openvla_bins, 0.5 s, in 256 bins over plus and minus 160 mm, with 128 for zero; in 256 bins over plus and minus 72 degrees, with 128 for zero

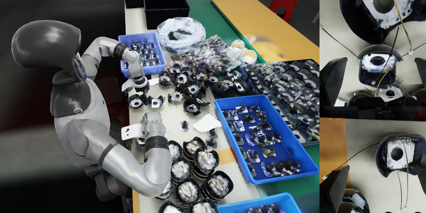R -60 137 691, -20 54 82, -16 -84 52, 80. L -64 -43 859, 20 61 76, -4 -77 63, 81. Camera 697, 0 -64 -77

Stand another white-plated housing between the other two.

128 128 128 128 128 128 254 133 142 144 128 129 131 254
